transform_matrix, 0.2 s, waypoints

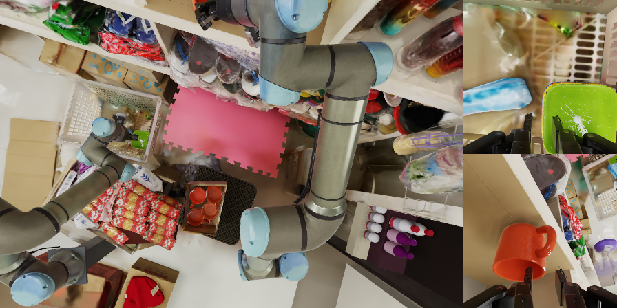R 757 -219 632, 51 48 -72, -68 73 0, 28. L 567 210 -89, 0 0 -100, -25 -97 0, 24. Camera 373 -228 1202, 6 -5 -100, -8 -100 4
right matrix: -0.525 -0.684 0.506 0.757 -0.491 0.730 0.476 -0.219 -0.695 0.001 -0.719 0.632; gripper: 0.028
left matrix: 0.969 -0.248 -0.004 0.567 -0.248 -0.969 0.003 0.210 -0.004 -0.002 -1.000 -0.089; gripper: 0.024

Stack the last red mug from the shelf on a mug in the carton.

right matrix: -0.527 -0.683 0.505 0.766 -0.491 0.730 0.476 -0.211 -0.694 0.003 -0.720 0.622
left matrix: 0.969 -0.246 -0.003 0.567 -0.246 -0.969 0.003 0.210 -0.004 -0.003 -1.000 -0.089
